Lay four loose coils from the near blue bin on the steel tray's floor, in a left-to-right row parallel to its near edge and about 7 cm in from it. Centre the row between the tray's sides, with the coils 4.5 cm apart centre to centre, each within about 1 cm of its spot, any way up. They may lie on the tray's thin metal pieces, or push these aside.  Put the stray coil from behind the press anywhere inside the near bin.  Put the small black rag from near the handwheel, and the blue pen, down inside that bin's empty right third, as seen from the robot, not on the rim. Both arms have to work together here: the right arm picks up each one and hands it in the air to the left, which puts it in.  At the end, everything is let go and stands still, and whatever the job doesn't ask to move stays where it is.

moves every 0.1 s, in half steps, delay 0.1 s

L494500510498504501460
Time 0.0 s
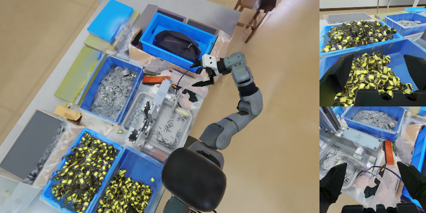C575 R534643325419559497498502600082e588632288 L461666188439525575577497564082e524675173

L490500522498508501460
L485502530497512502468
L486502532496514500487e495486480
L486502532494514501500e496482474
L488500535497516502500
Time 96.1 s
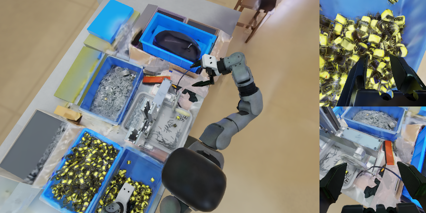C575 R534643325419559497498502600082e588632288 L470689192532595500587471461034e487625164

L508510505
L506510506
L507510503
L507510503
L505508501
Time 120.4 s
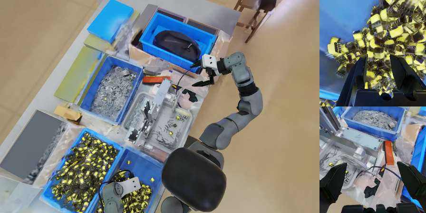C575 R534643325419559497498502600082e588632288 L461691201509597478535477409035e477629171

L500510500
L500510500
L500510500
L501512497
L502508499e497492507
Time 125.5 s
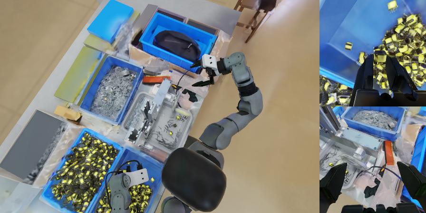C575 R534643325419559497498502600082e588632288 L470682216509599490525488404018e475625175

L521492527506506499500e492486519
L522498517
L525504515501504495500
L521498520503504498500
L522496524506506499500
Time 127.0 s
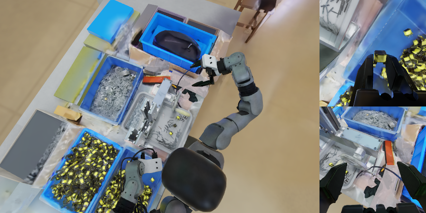C575 R534643325419559497498502600082e588632288 L484678233510599501510500401018e469622188

L522500524507506500500
L522500524506506499500
L516498519
L516504519503504501500e498492527
L517508520503502501500
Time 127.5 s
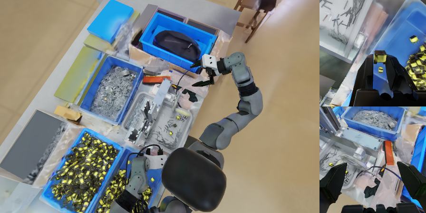C575 R534643325419559497498502600082e588632288 L489678237511599505506504400018e468621193

L521514520502504499500
L520516518502502499500
L518514519502504499500
L519514521502504499500
L512508516
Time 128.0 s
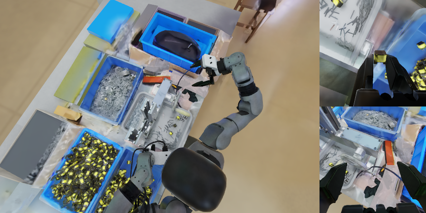C575 R534643325419559497498502600082e588632288 L495681242512599506500506400018e467622202

L509512515
L510516517503500501500
L516520519
L514522520
L513522518502500499500
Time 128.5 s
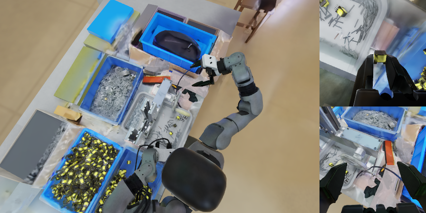C575 R534643325419559497498502600082e588632288 L498684245513599507498507400018e467624208

L511522519
L511522519
L510520517501500502500
L509522515
L509524515
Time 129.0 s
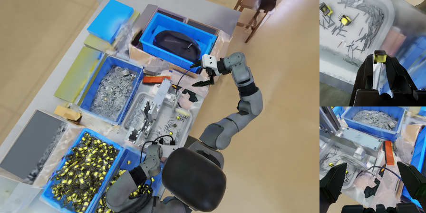C575 R534643325419559497498502600082e588632288 L503688249515599507497507400018e468628215

L510526517499500503500
L509526518
L509526518
L511526519
L509526518501500502500
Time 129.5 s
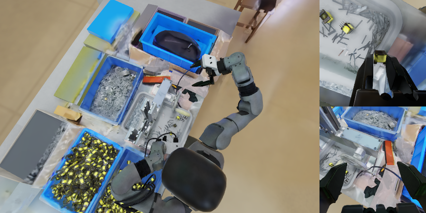C575 R534643325419559497498502600082e588632288 L507694252515599506496507400018e470632221

L508524516
L506522515
L510520513
L505518513
L504518511
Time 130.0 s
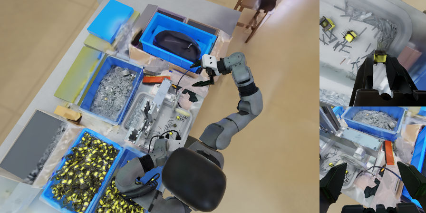C575 R534643325419559497498502600082e588632288 L510698255515599506496507400018e473636225

L503516510
L503514510
L502514508503500505500
L502512508
L501512506
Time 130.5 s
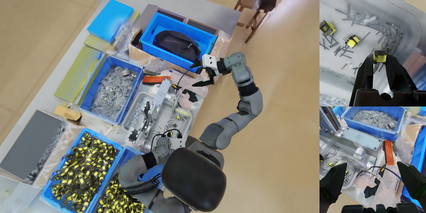C575 R534643325419559497498502600082e588632288 L512701257514599507496507400018e475638228

L501510506
L501510506
L501510506
L501510506
L501510506
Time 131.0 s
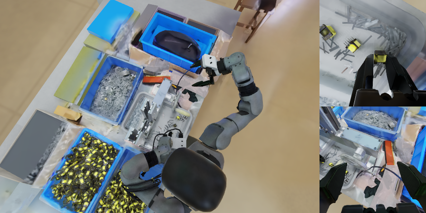C575 R534643325419559497498502600082e588632288 L513702258514599507496508400018e476640229

L501510506
L501510506
L501510506
L501510506
L501510506
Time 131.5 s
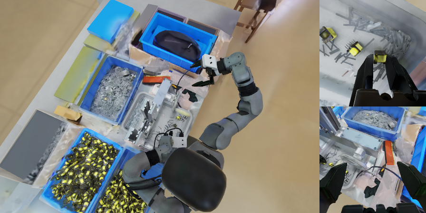C575 R534643325419559497498502600082e588632288 L514704259514599507497508400018e477641230

L500506504
L499504503
hold
hold
hold
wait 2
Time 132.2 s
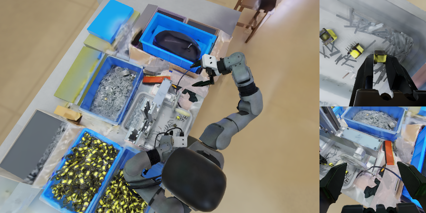C575 R534643325419559497498502600082e588632288 L514705259513599507497508400018e478642231

hold
hold
hold
R500500500500500500460 L500500500500500500514
R500500500500500500460 L500500500500500500511
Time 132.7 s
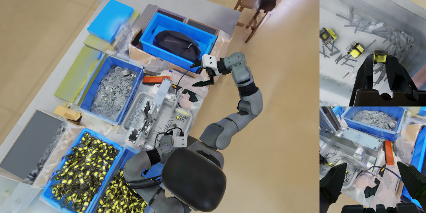C575 R534643325419559497498502600068e588632288 L514705259513599508496508400021e478642231

R500500500500500500460 L500500500498500501507
R500500500500500500467
R500500500500500500479
R500500500500500500492
hold
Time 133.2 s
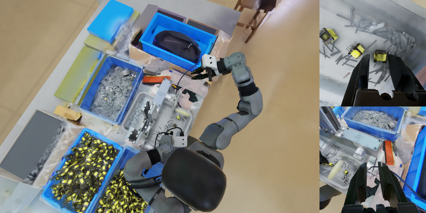C575 R534643325419559497498502600016e588632288 L514705260513599508497508400028e478642231

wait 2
R503510505502502499500 L499492498502500499500
R506522510504506495500 L498484497
R508530514506506494500 L499476498502502496500
R506534515507508491500e509494488 L502474499504502495500
R506534515507506491500e509490488 L502474499503502493500
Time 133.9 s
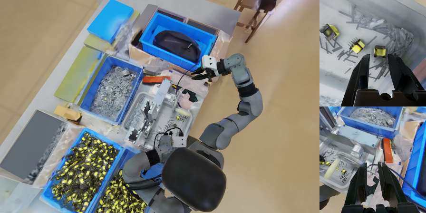C575 R536647327421561502502500600016e589633287 L513702259512599509497510401028e477640230

R504532511506506494500 L505474497503502493500
R502526511505504497500 L504476500501502495500
R504528511504506495500 L503478498504502495500
R505530513506506494500 L501482497504502495500
R508532514508508493500 L498484497504502495500
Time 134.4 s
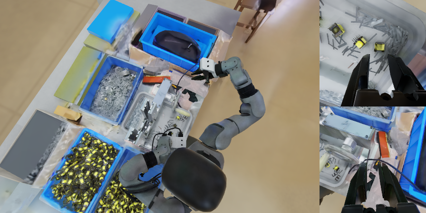C575 R537654330424564507507497600016e590633285 L512698259515598511497511401028e474637228

R508534514508506493500 L499484498504504495500
R508534514508506493500 L499484498504502495500
R508534514508506493500 L500484496504502495500
R507532512507506491500e504500495 L500486496504502495500
R507530512507506491500e502500496 L497484495505502492500
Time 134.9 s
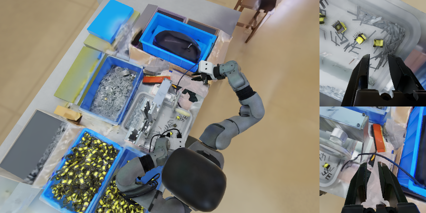C575 R539661332427567514512492599016e591636284 L511695258518598513497514401028e472636224

R507530512508506493500 L497484495505502492500
R507532512509506495500 L496484493505502492500
R508534514508508493500 L498484492507504491500
R508532514507508491500 L496484493507504491500
R506532515507506491500 L494484494508504493500
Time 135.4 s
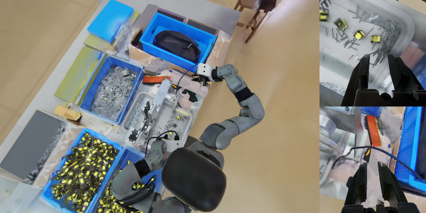C575 R541668335431570522517487598016e591637283 L508692256522596516498517401028e469634218

R507528512508506493500 L499488494506504494500
R507528512508506493500 L497484495507502491500
R508530514508508493500 L499482494507502491500
R505530513508506493500 L496478493507502491500
R505532513508506493500 L499478491507504491500
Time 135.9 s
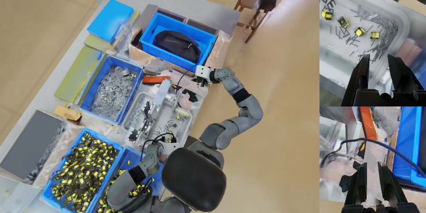C575 R542674338436571528522482596016e591639283 L507689254527594519498520402028e467633212

R508532514509506492500 L498478492508504490500
R508532514509508492500 L498480492508504490500
R507524512508506493500 L500484496506504494500
R504524511508506493500 L500482493506504494500
R504526511508506493500 L499478491505504492500
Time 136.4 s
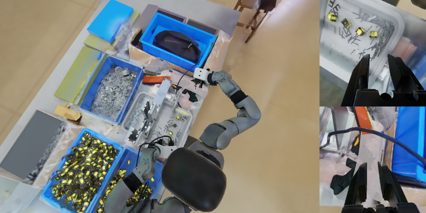C575 R543680340441573535525476594016e591642283 L505686252532592522498524403028e466631204

R505532513509506492500 L497474490507504491500
R508532514508506490500 L499472491506506490500
R509532515508508490500 L498472489506506490500
R508530514509508492500 L498474489506504490500
R508532514509508492500 L498476489506504490500
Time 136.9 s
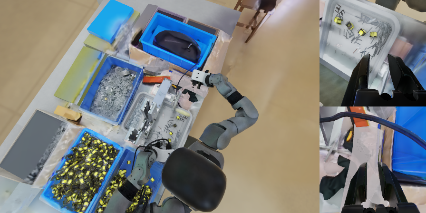C575 R544687343446573542529469590016e590644283 L503680250537589525498528404028e466630197

R508532514509508492500 L499476491506504490500
R505530513508506490500 L498476492506504490500
R506526510509506492500 L498478492504502491500
R506524510507506491500 L498480492504502491500
R506522510508506493500 L499480494504502491500
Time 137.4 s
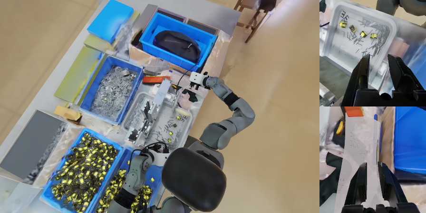C575 R546693346453573549533463587016e588647283 L502676248543586527497531405028e467629191

R506520510508504493500 L497482495504502491500
R504512507506502494500 L499488498501502495500
R501510506504502495500 L498490497501502495500
R499510505504502495500 L498488497501502495500
R501512506506502494500 L497486495503500493500
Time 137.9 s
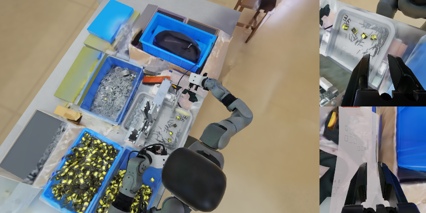C575 R546696347456573552534460585016e587649284 L501673247546585527497532405028e468629189

R503512505506502494500 L498486497503500493500
R503510505507502496500 L498488497503500493500
R501510506505502497500 L498488497504502495500
R500510504505502497500 L498490497
R499508505504502495500 L498490497502500496500
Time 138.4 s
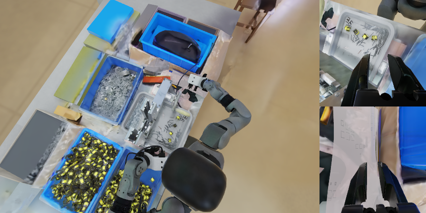C575 R547699348460573556536456583016e587651284 L500671246548583529497534406028e469628186

R500508504504502495500 L499490498501500495500
R500508504504502495500 L498490497503500493500
R500508504505502497500 L498490497503500493500
R500508504505500497500 L498488497
R500508504504500495500 L498488497
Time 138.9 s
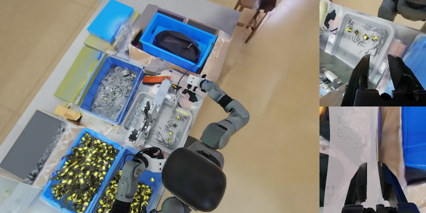C575 R547701349462572558537454581016e586652284 L500669245550581530498536407028e469628184

R499508505506500494500 L498488497501500495500
R498506504505500497500 L497490499
R499504503 L498492501
hold
R497498502
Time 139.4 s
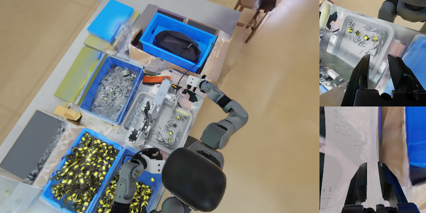C575 R548703349464572559537452580016e585653284 L499668244551580530498536407028e470628183

R497496502
R497496502
R497498502
R496498500
hold
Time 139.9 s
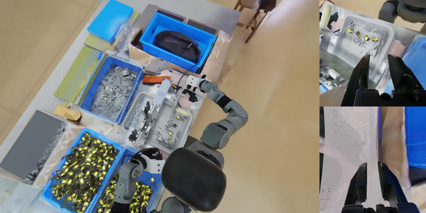C575 R548703350464571560536451580016e585653284 L499667245552580530498536407028e470628183

hold
hold
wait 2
R496504509
R493508516503502501500
R496508516
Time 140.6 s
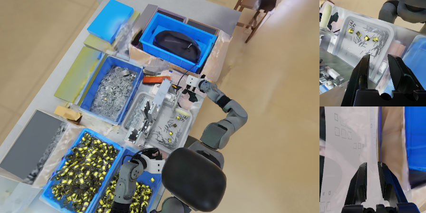C575 R546703351463571560536451579016e584654284 L499667245552580530498536407028e470628183

R500512512
R499512510
R499510510
R500508507
R500508507
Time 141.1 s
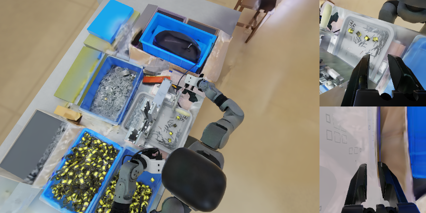C575 R546705353464570561537450579016e582655286 L499667245552580530498536407028e470628183

R498508508
R497508507
R500508504
R501508502
R503508501
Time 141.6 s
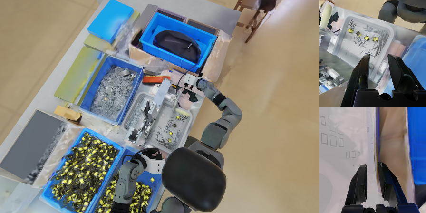C575 R544705354463570562537450578015e581656287 L499667245552580530498536407028e470628183

R504508500
R506508499
R506506499
R506506499
R506506499
R506506499
R505506497
R503506498
R503506498
R506506499
R505506497
R503504498
R503504498
R505506497
R505506497497502499485
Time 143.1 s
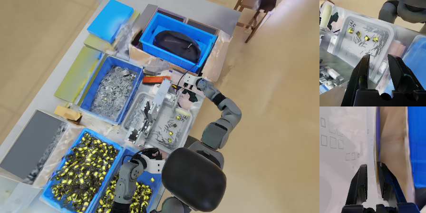C575 R544705355463569562536450578015e580656287 L499667245552580530498536407028e470628183

R503504498497502499485
R502502499498502501492
R502502499498500501492
R502502499498500501492
hold
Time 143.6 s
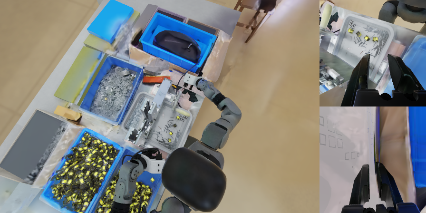C575 R544706355463570562537450578009e581656287 L499667245552580530498536407028e470628183

hold
R515466475
R530434449
R515436459
R476446491508494509492
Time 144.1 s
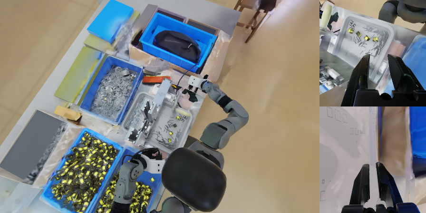C575 R552702347468574559537452580009e586652283 L499667245552580530498536407028e470628183

R473470509510496508492
R484482508507496503492
R484484508508496505492
R486484508507496503492
R488488507505498504492
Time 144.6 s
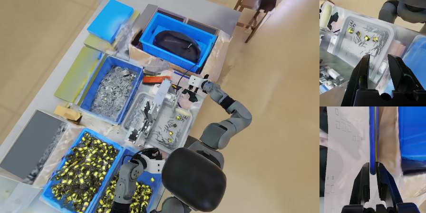C575 R550699348465572560537451579009e587651282 L499667245552580530498536407028e470628183

R493492504
R497496502
hold
hold
hold
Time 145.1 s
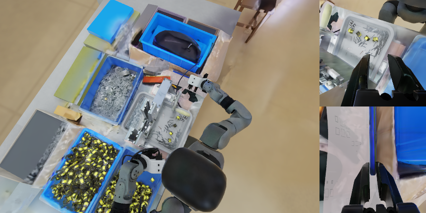C575 R549698348464571561537451579009e588651282 L499667245552580530498536407028e470628183

hold
R515492475491504508492
R530484449481508518492
R523484456482508517492
R518476456483508519492
R522470447481508518492
R528474446481508516492
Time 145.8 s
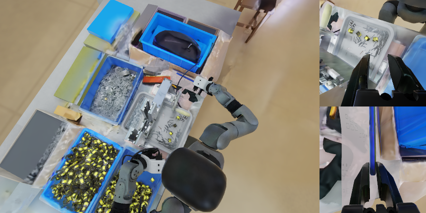C575 R555694338460574554547466581009e593648274 L499667245552580530498536407028e470628183

R521468446482508517492
R524468439480510521492
R525470441481510518492
R518462436478508522492
R516454425475508524492
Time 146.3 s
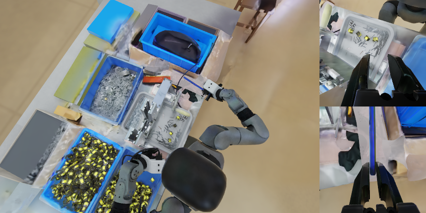C575 R560687326453575547556484581009e597642262 L499667245552580530498536407028e470628183

R508444416472510531492
R495436417474508534492
R482432420475504536492
R476430421477502535492
R467434424475498536492
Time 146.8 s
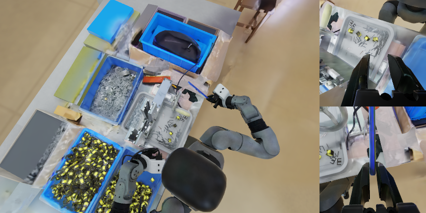C575 R560674309438570536560513579009e598634249 L499667245552580530498536407028e470628183

R459440424475496536492
R453454428473492533492
R451464429471490529492
R466480451477492521492
R467488452475492517492
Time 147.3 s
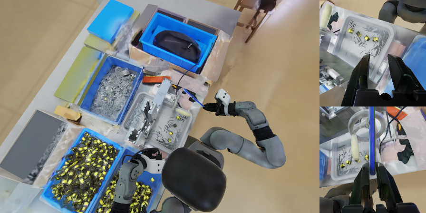C575 R550664295422559520549538578009e596629243 L499667245552580530498536407028e470628183

R461494446472488519492
R453502433466482518492
R452510431463480515492
R452520431462478511492
R452524431462478511492
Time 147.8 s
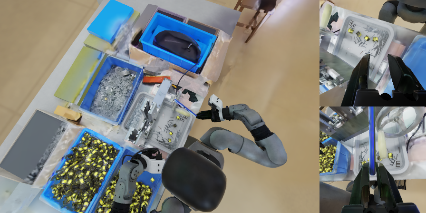C575 R540665282415553496533558575009e597629246 L499667245552580530498536407028e470628183

R455526432463476508492
R458528430465474507492
R458530430465472504492
R461532430467472503492
R464532428468470501492
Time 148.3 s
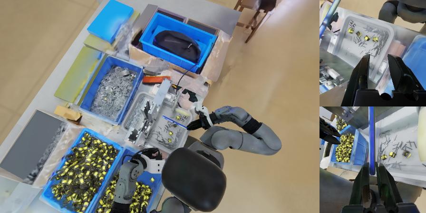C575 R530671269418546467513573567009e598635257 L499667245552580530498536407028e470628183

R466528427468472501492
R480518447474482499492e492522542
R482514450476484498492e490518541
R482512455478484499492
R479510452478482499492
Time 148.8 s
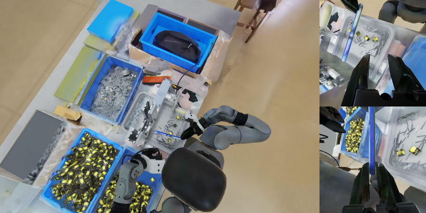C575 R524675259425540447501581558009e596642268 L499667245552580530498536407028e470628183

R487508463480488498492
R494506466482488497492
R495506468485490498492
R495504468486488497492
R497502472486490497492
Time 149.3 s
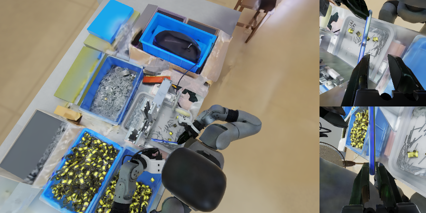C575 R521677254431537438497584554009e593647274 L499667245552580530498536407028e470628183

R500502472487492498492
R499502475487492498492
R500502477489492497492
R499504479491492496492
R501500478489494497492
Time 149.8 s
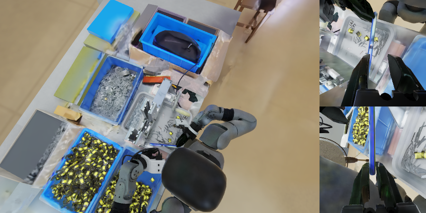C575 R520678251435536433494586551009e591650277 L499667245552580530498536407028e470628183

R500498481490496499492
R502496485490498499492
R503496489492498498492
R503496489493498500492
R503496489493498500492
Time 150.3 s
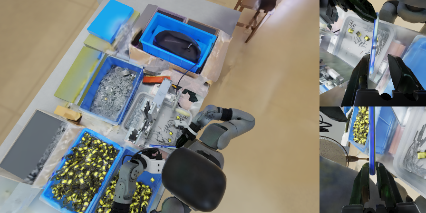C575 R520679250436535431494587550009e590651278 L499667245552580530498536407028e470628183

R501496490493500500492
R501498495
hold
hold
hold
